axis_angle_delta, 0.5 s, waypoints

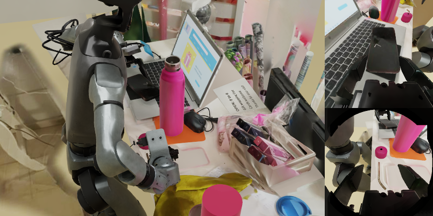R 105 -125 54, -8 89 -46, 100 8 -2, 81. L 113 248 42, 33 -78 -53, -91 -41 4, 72. Camera -25 -949 917, 15 75 -64, 98 -19 0

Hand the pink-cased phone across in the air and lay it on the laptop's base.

right position: 0.5 -1.5 -0.2; rotation: -0.40 -0.41 -0.82 1.8; gripper: 8.2
left position: 1.0 4.4 -1.1; rotation: 0.07 -0.18 0.98 8.3; gripper: 3.1
